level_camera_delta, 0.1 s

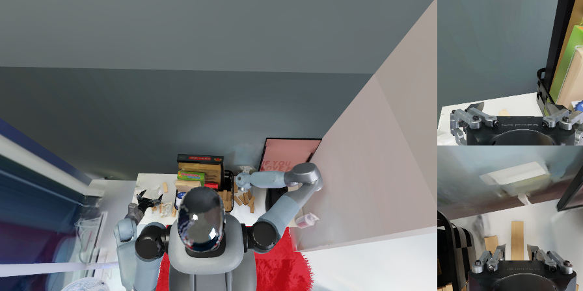R 155 1400 486, 6 97 25, 97 0 -23, 36. L -391 1221 382, 19 57 80, 97 1 -24, 104. Camera 1445, -1 87 50, 100 1 0

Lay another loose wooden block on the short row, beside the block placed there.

R504521506500500499501
